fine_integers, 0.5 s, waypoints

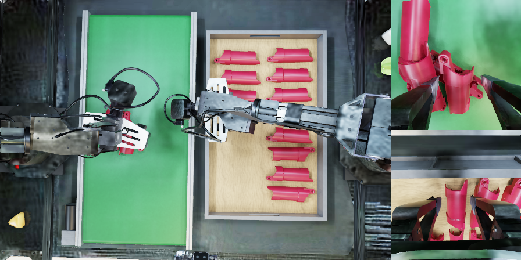R 79 -58 46, 0 -21 -98, 100 0 0, 44. L 37 187 92, 17 -12 -98, -28 -96 6, 50. Camera 10 -1 885, 3 3 -100, 2 -100 -3
7932,-5813,4592,21126,21055,-2273,4382,3747,18666,9160,30064,-4245,2900,4989

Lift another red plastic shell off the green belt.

7050,-4830,10807,19656,22721,-1399,5896,4313,18526,7785,29963,-4114,2937,4908
